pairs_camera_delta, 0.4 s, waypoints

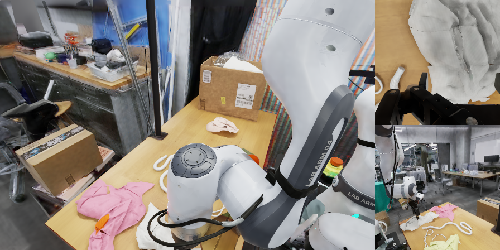R -3 336 474, -3 83 55, -53 46 -72, 87. Camera 609, 3 -84 -55

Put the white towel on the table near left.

position x=+17 y=-94 z=-23 rotation rx=-0.3 ry=-0.1 rz=+0.0 grip=+1
